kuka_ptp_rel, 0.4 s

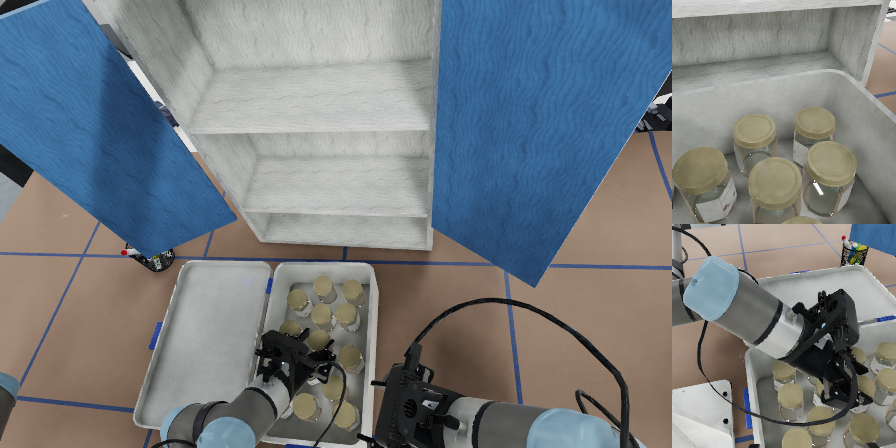R joints 11 -93 133 -41 91 8, 219 -126 273, 15 70 -70, 98 -21 0, 72. L joints -6 -122 -92 -125 -48 -59, 373 15 80, 72 -26 -65, -34 -94 0, 60. Camera 149 -198 923, 51 20 -84, 10 -98 -18

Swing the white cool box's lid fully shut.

R: GRIP(71.9)
L: PTP_REL {A1 -0.21, A2 0.96, A3 -6.40, A4 4.91, A5 -0.03, A6 0.28}
L: GRIP(57.5)
